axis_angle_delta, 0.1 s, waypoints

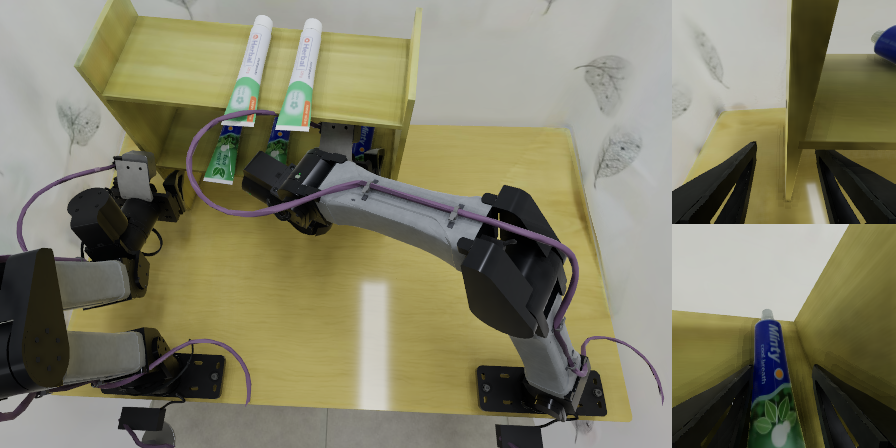R 347 -13 197, 81 -42 -40, -30 -89 33, 55. L 341 348 130, 96 -8 -28, -9 -100 1, 55. Camera -38 4 779, 40 4 -91, 4 -100 -2

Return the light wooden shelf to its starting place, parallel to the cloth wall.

right position: -7.5 2.8 0.6; rotation: 0.71 -0.37 0.60 11.5; gripper: 5.6
left position: -3.8 -0.5 0.7; rotation: 0.21 0.67 -0.71 7.7; gripper: 5.6
